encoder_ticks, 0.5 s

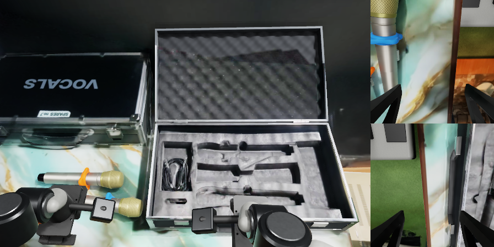R joints -57 70 -69 -135 0 52 -61, 348 -169 152, 0 6 -100, 100 2 0, 63. L joints -56 65 -70 -127 -7 51 -66, 361 202 123, -3 1 -100, -100 -2 3, 74. Camera 191 -84 785, 56 7 -83, 6 -100 -4
1396,2849,1268,513,2045,2644,1354,63,1414,2787,1256,606,1969,2633,1302,74

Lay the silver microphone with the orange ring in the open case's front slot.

1370,2781,1348,661,2099,2537,1290,64,1414,2610,1354,910,1918,2483,1211,75
